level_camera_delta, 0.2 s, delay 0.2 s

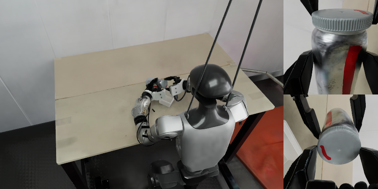R 134 810 809, -78 40 48, -17 -88 45, 49. L 90 828 830, 51 3 86, 31 93 -21, 54. Camera 944, 0 74 67, 100 0 0

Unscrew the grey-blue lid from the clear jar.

R506494496501500501458 L500498501501499499459
